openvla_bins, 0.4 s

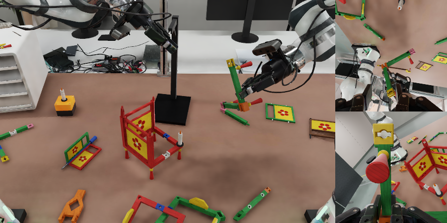R 234 -54 917, -81 56 -17, -24 -6 97, 17. L 16 -197 898, 71 69 17, 14 -36 92, 39. Camera 817, 1 -81 -59

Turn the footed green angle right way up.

128 128 127 128 128 128 0 169 146 123 107 108 101 120
